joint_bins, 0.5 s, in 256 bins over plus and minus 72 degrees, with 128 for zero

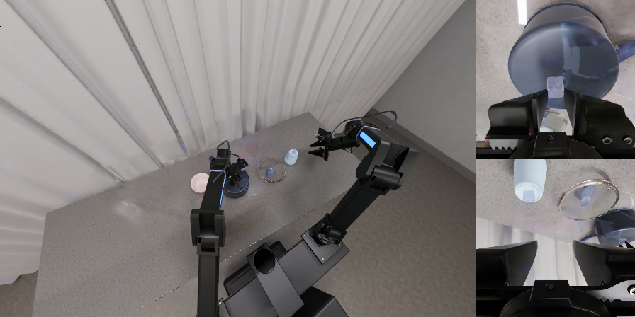R joints -54 115 86 -60 -43 -87, 318 -487 226, 55 39 -74, -55 83 4, 44. L joints -34 149 127 -55 16 51, 425 -95 118, 1 -35 -94, 100 5 -1, 21. Camera 127 69 884, 44 -27 -85, -52 -85 0

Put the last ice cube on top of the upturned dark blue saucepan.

128 128 128 128 128 128 136 129 129 125 132 128 129 31
